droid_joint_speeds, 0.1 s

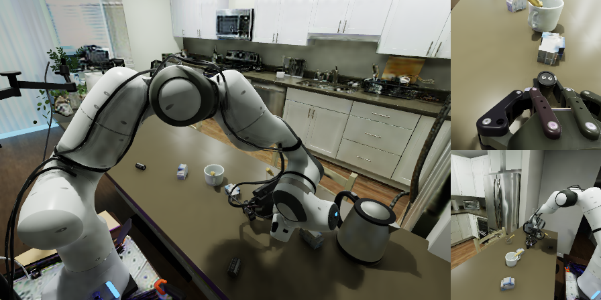R joints -23 38 -14 -109 55 96 26, 493 -123 29, 5 85 -53, 100 -7 -1, 28. Camera -17 -497 628, 62 61 -49, 71 -71 2

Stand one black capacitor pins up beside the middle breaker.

[0.01, -0.02, 0.00, -0.02, 0.00, 0.01, -0.01, 1.00]
